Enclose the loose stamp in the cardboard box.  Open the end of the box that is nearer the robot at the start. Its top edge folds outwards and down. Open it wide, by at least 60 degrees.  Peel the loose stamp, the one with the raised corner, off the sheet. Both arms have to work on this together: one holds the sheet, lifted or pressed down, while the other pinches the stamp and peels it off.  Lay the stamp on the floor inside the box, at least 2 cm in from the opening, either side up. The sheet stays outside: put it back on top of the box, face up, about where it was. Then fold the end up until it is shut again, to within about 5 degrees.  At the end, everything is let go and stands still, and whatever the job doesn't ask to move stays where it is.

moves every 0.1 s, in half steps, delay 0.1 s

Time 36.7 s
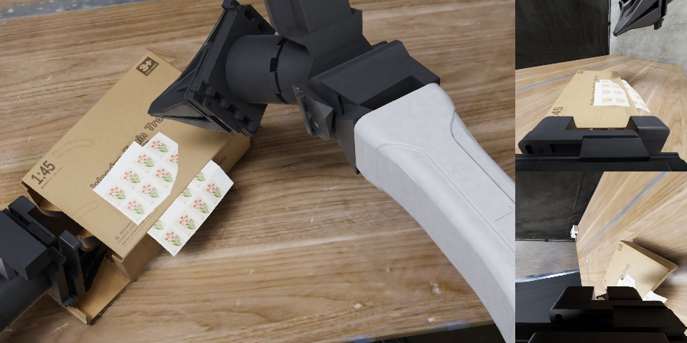C566 R479654336428559536559580487000 L458691321558525577580496440031

L463446436484498501500
L458438440472490488500
L457430453466484475500
L460436466458476457500
L465438480455470443500
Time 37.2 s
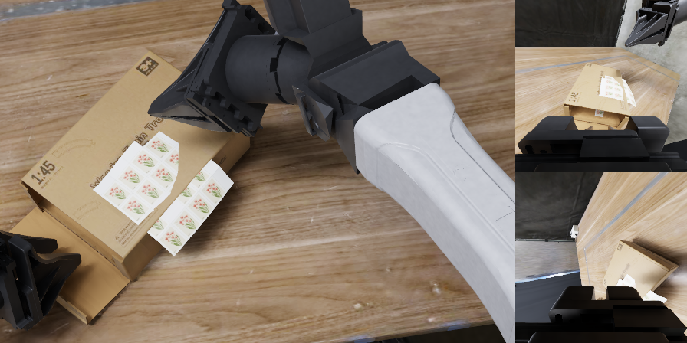C566 R479654336428559536559580487000 L449684310554540574584476452031

L472454482449466433500
L477470478439464425500
L481476482439462420500
L483482488442458420500
L494508479440458417500
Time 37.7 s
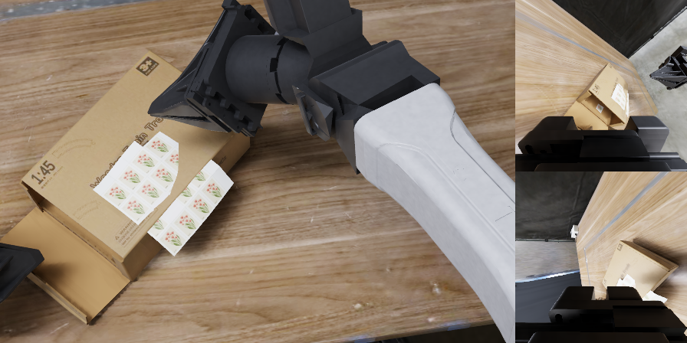C566 R479654336428559536559580487000 L442679308552546572573432491031

L503526468437456414500
L504524472449464427500
L507520472457472442500
L508514476472484461500
L508508479484492477500
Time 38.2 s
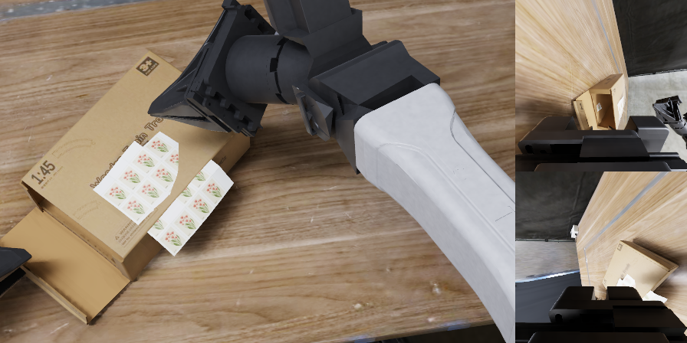C566 R479654336428559536559580487000 L440681307553546571538412529031

L508504482492498486500
L508502485496500493500
L506502483
L506504483
L505504485
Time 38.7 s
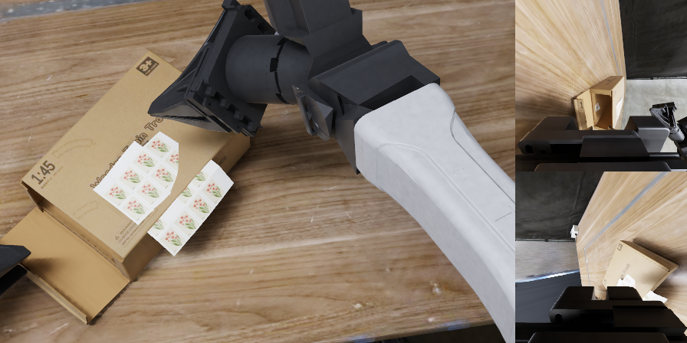C566 R479654336428559536559580487000 L441680307553546571532411533031

L506504483
L505504485
L506504483
L505504485
L505504485
L505504485
L506504483
L506504483
L506504483
L506504483
L521512502487502498469
L535518523474502502469
L542526546473500506483
L541528565480498513500
L533538562484494515500
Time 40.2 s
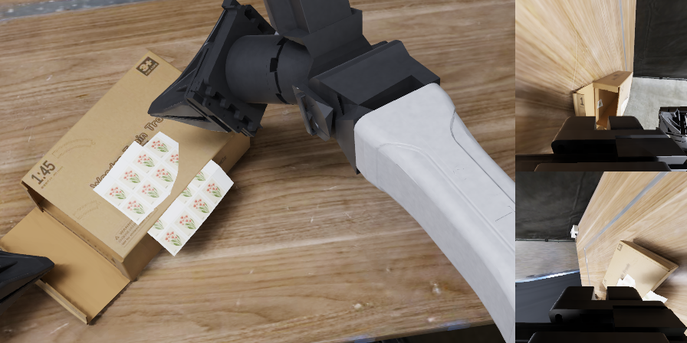C566 R479654336428559536559580487000 L447683309556554563532416544000

L528546553484492515500
L520544545487492512500
L516538537491492511500
L506528530494494508500
L503522527498494507500
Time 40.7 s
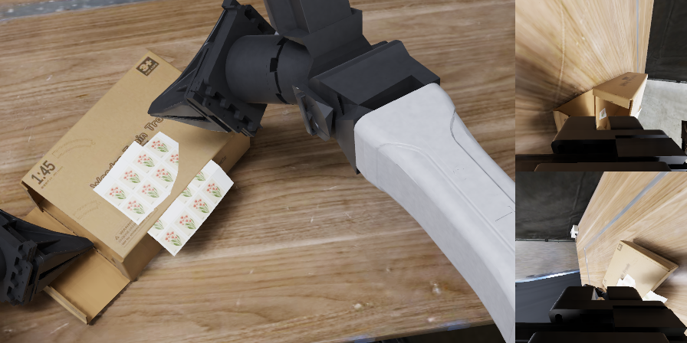C566 R479654336428559536559580487000 L454691315552563558536422551000

L498512524501496504500
L496506520501496504500
L497502517
L497502517
L497502517
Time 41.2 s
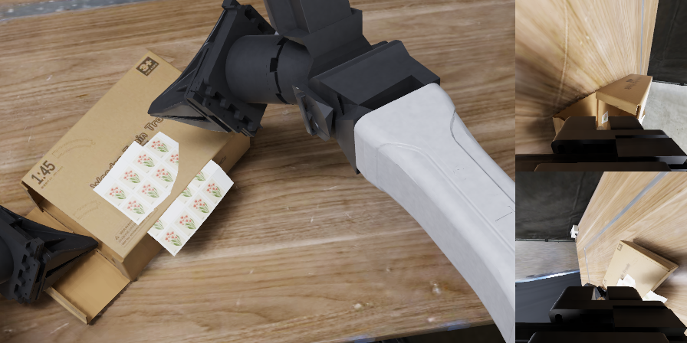C566 R479654336428559536559580487000 L455693316551564558536423553000

L498502515
L498502515
L498500515
L499500517
L498502515
L498502515
L498500515
L498502515
L501504521505498506500
L503508524507498507500
L507510526505498506500
L510514523
L510512526
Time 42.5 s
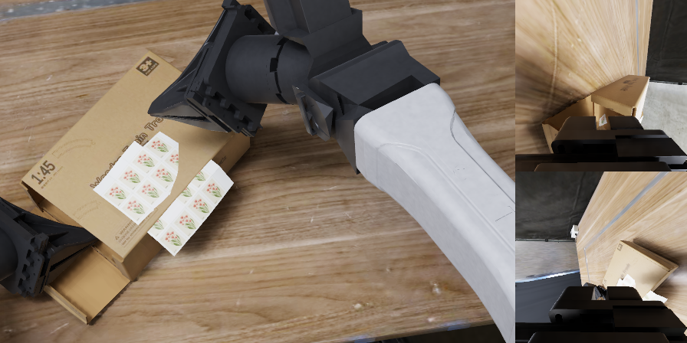C566 R479654336428559536559580487000 L456693318550563560537422550000

L510506532
L507502534
L509502530
L503504524
L501502521
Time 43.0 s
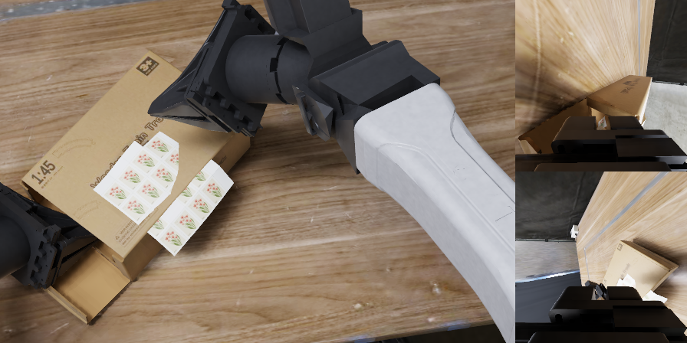C566 R479654336428559536559580487000 L458694321550563560537422551000

L500502511499498501500
L500502506
L500502506
L500502506
L500502506
L500502506
L500502506
L500500506
L500500506
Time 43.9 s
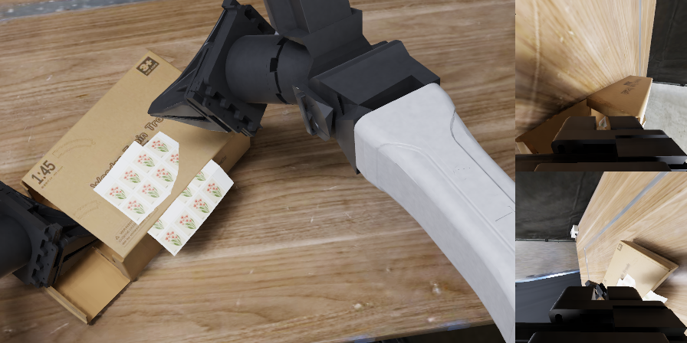C566 R479654336428559536559580487000 L458694321549563560537423552000

L500500506
L500500506
L500500506
L500500506
hold
hold
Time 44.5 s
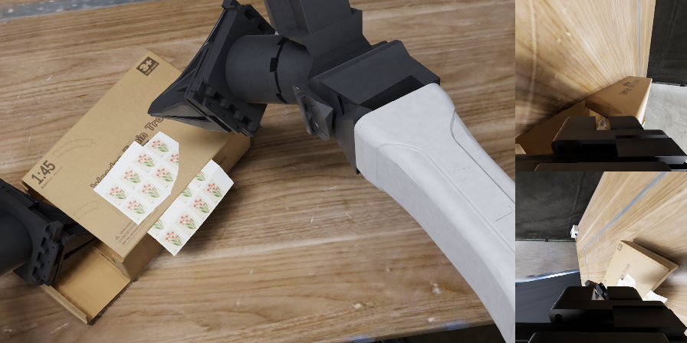C566 R479654336428559536559580487000 L458694321549564560537423552000

hold
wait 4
L499490493501502499500
L499480487
L496470493506504497500
L492460497509504498500
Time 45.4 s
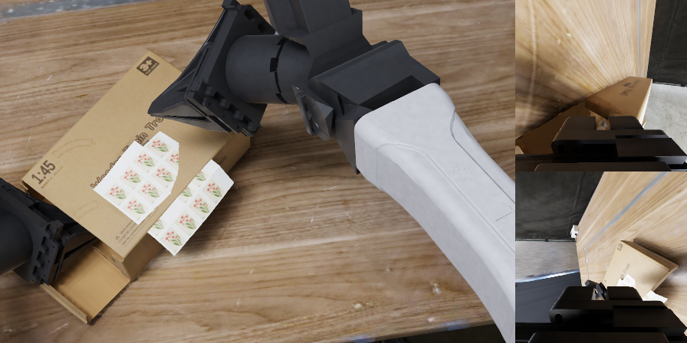C566 R479654336428559536559580487000 L458694322549564560537423552000

L491460481506504497500
L489460467504506499500
L475450458511504498500
L464446452519504496500
L453444440520504492500
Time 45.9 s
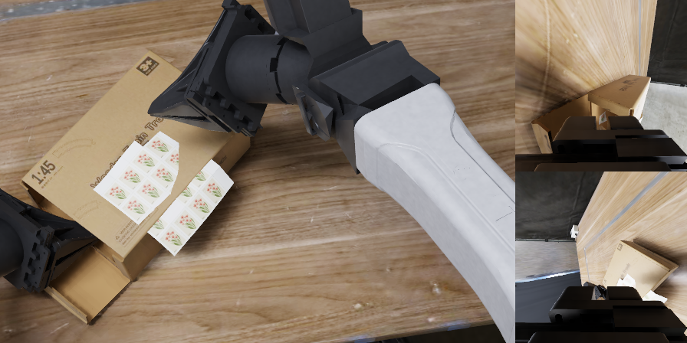C566 R479654336428559536559580487000 L456691318549564559536423553000

L449442430523506490500
L449448427526508490500
L453454429530510488500
L471484439523512490500
L487510444513512488500
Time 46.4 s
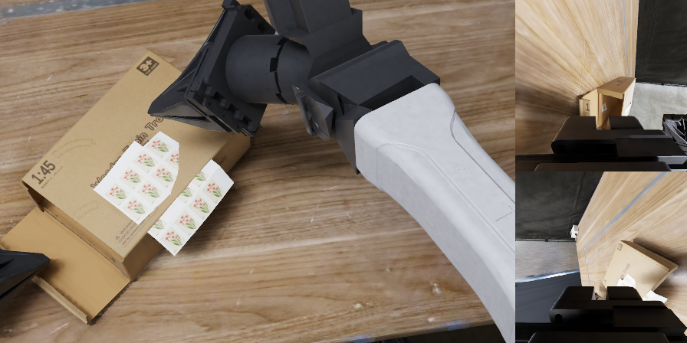C566 R479654336428559536559580487000 L443685308551554567530416545000

L502510460509512492500
L508510468505510493500
L508502482504506496500
L504494496504502499500
L503496494
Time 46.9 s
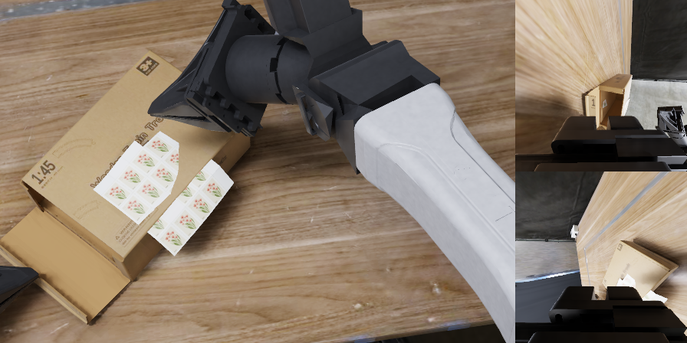C566 R479654336428559536559580487000 L442686306555549568529413540000

L503498492
L500498492
L500498492
L500498492
L500498492
L503498492
L505498490
L505498490
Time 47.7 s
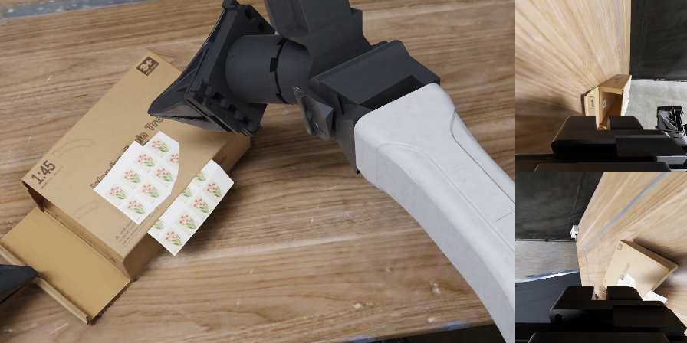C566 R479654336428559536559580487000 L442685306554548568529413539000

L503498492
L503498492
L503498492
L503498492
L499496496500504497540
L494494500500506494540
L498506491497504494540
L502516487499504499540
L503514489499502499524
L505512490497500497512
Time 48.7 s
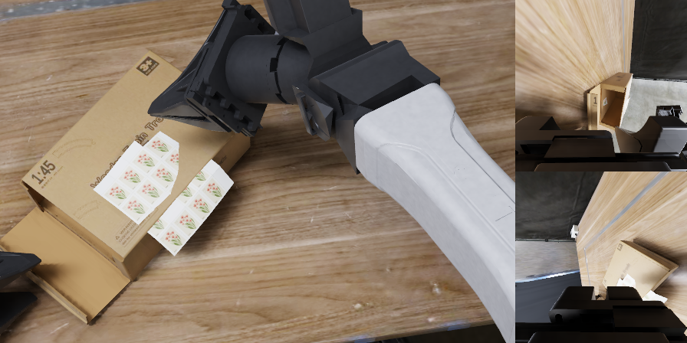C566 R479654336428559536559580487000 L442686304557548567527413540067

L507516496
L510518499494500500500
L513506520499500501500
L510490543504498504500
L516484553
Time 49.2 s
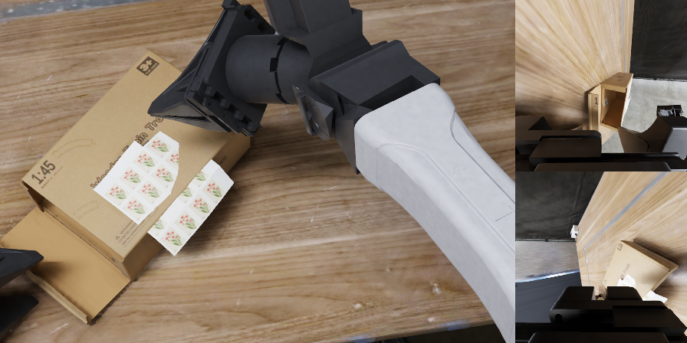C566 R479654336428559536559580487000 L443687305557548567527412540071

L518478554
L515458546501496504500
L511440539503496503500
L511434539506496503500
L511426541510496505500
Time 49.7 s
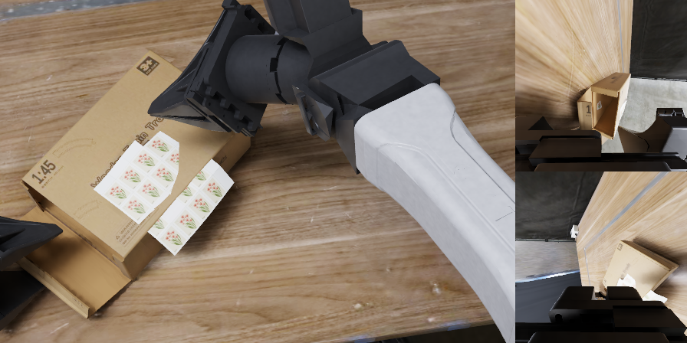C566 R479654336428559536559580487000 L447684311557549566527413541071

L512428543511496506500
L514434542510496505500
L513458540504496504500
L513478537500496503500
L513482537
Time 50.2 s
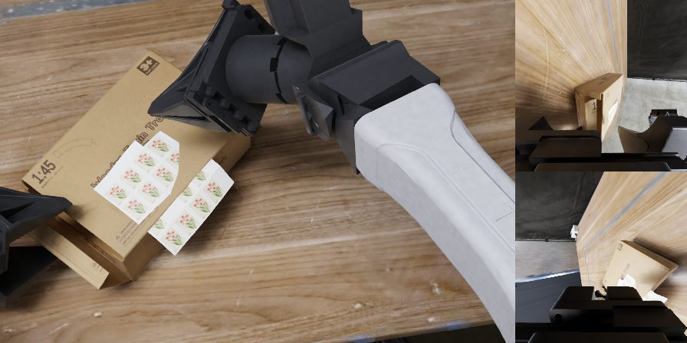C566 R479654336428559536559580487000 L451677316557549566528413540071

L513486537
L509490533
L507492529
L502494523
L501496521
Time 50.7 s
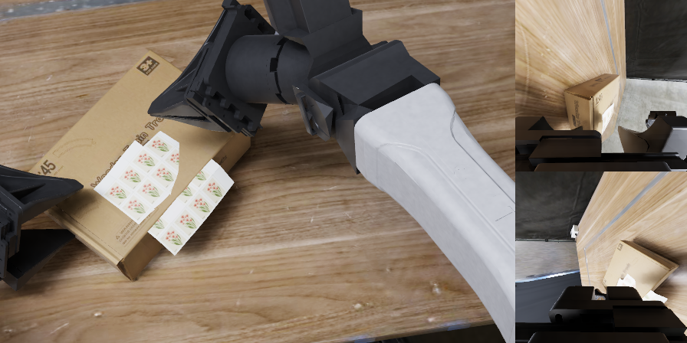C566 R479654336428559536559580487000 L453676319557549566528413540071

L499498517
L499500514
L498500513
L498500513
L498500513
L498500513
L498500513
L500500511
L500498511
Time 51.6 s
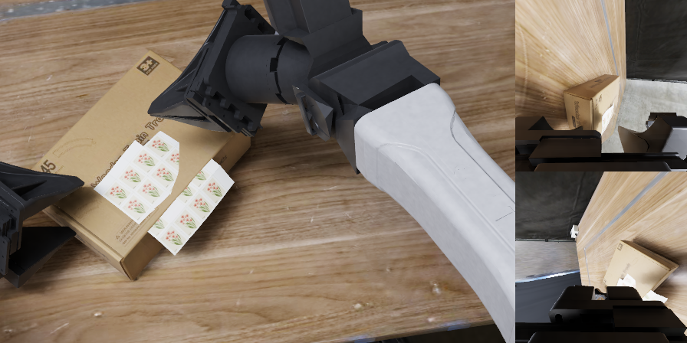C566 R479654336428559536559580487000 L453676320556549567528413541071

L500500508
L500500506
L500500506
L500500506
L500500506
L501500504
L500500506
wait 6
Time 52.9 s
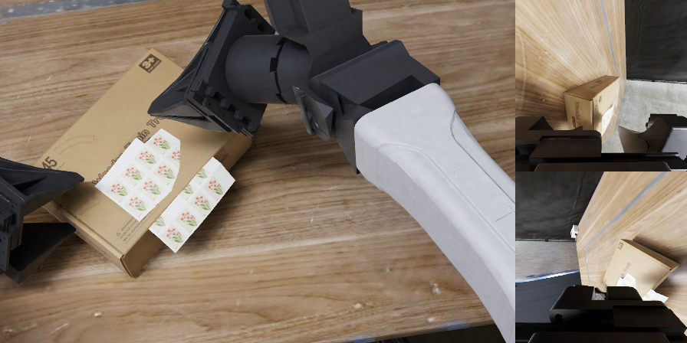C566 R479654336428559536559580487000 L453676321556549567528413541071

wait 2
R512492495500500500540 L487492482
R523484490500500500540 L474486466
R538474482500500500540 L458462443
R548466475500498500540 L446436422
R553468475500498500525 L452418425511504500500
R556472478500498500513 L466420436515506502500
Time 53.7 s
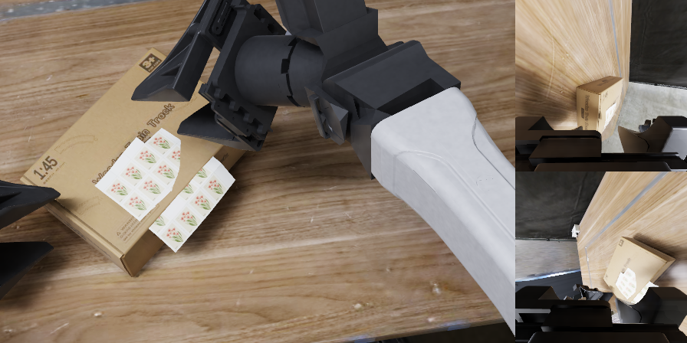C566 R482649332428559536559580487067 L447673315553553566526415546071

R545486480 L491450452511510500500
R533496483 L501474463507510499500
R520506487 L507486472506508497500
R516512491 L505486473506506497500
R514514492 L504486475503506497500
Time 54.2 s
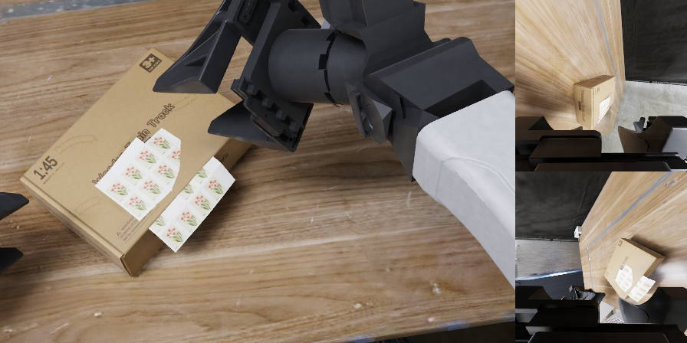C566 R488644330428558537559580488071 L443666311554551567528414543071

R513512493 L504486475503504497500
R513512493 L502486476504504499500
R513510493 L502484479506504497500
R513510493 L502484479506504497500
R514510495 L504484477506504497500
R514510495 L502484479506504497500
R513510493 L504484477506504497500
R513510493 L504484477506504497500
R513510493 L504484477506504497500
R514508495 L504486477506504497500
R514508495 L504486477506504497500
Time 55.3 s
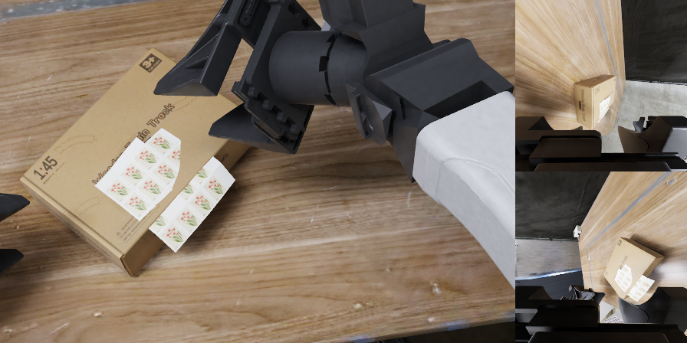C566 R488645330428559536559580488071 L444666311554551567528414543071

R510506496 L502486482
R507506496 L501488483
R507506496 L501490483
R507504496 L501490483
R507504496 L501490483
R507504496 L501490483
R507504496 L501490483
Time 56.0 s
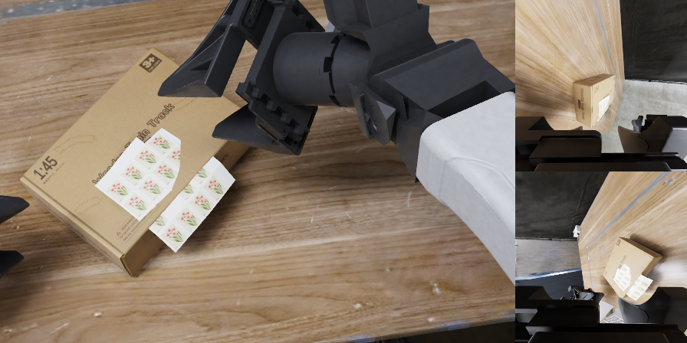C566 R489645330428559536559580487071 L444666310555550567528413542071

R507504496 L502492487
R506504497 L503496492
R504504499 L502500496
hold
hold
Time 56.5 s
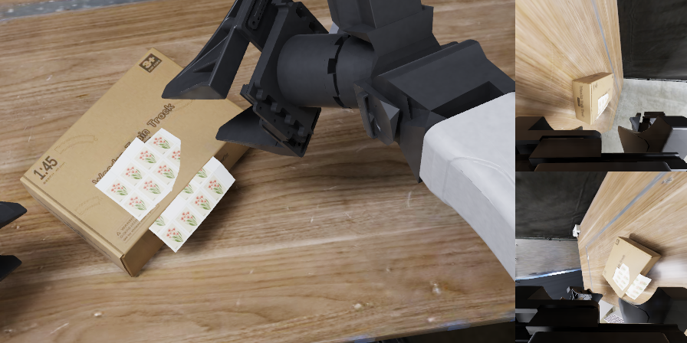C566 R490646330428559535559580487071 L444664308556549567528413540071

hold
hold
hold
hold
hold
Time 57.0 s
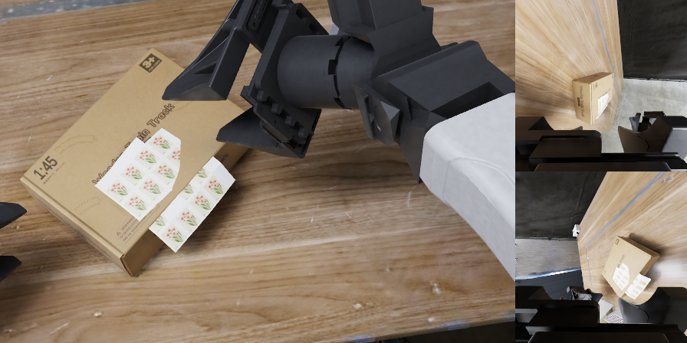C566 R490646329428559535559580487071 L444664308556548567528413540071

hold
hold
hold
hold
hold
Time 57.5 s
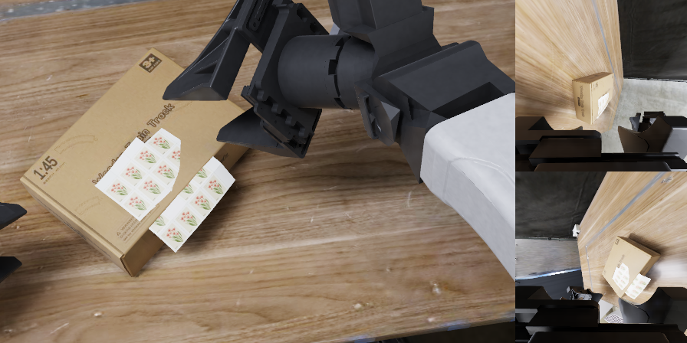C566 R490646329428559535559580487071 L444665308556549567528413540071

hold
hold
hold
hold
hold
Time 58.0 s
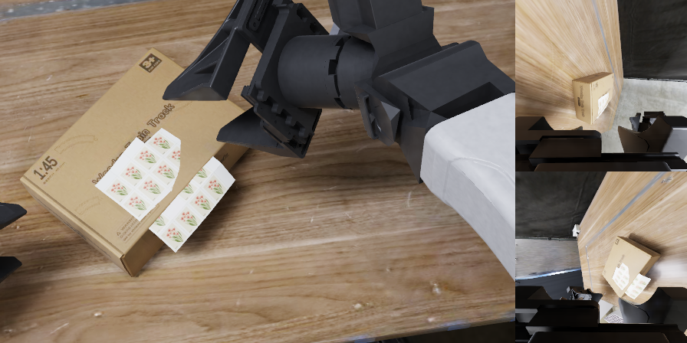C566 R490646329428559535559580487071 L444665308556549567528413540071

done
